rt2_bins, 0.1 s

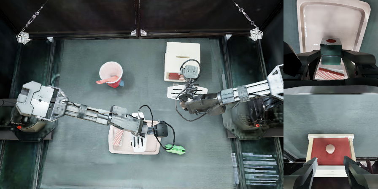R 115 -192 113, 64 -4 -77, 7 100 0, 46. L -83 8 48, 0 1 -100, -100 -6 0, 37. Camera -234 -24 1031, 32 1 -95, -1 -100 -1

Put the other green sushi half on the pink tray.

0 128 128 128 127 128 128 78 128 128 126 128 128 128 255
